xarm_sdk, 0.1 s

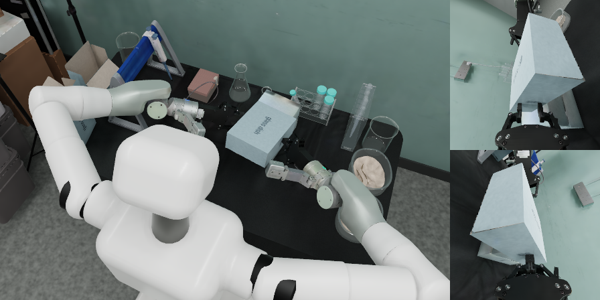R 477 -104 220, 62 74 -27, 47 -6 88, 0. L 499 63 213, 39 -88 -27, -46 7 -88, 31. Camera -250 -233 1255, 50 23 -83, 42 -91 0
right.set_servo_cartesian([476.8, -104.2, 219.5, 107.3, -22.6, 133.3])
right.set_gripper_position(0)
left.set_servo_cartesian([498.7, 62.7, 212.9, -107.2, -22.5, -149.4])
left.set_gripper_position(379)

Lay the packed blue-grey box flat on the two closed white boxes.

right.set_servo_cartesian([502.4, -92.1, 221.1, 105.0, -20.8, 135.6])
left.set_servo_cartesian([522.8, 54.5, 213.6, -104.9, -21.0, -151.3])
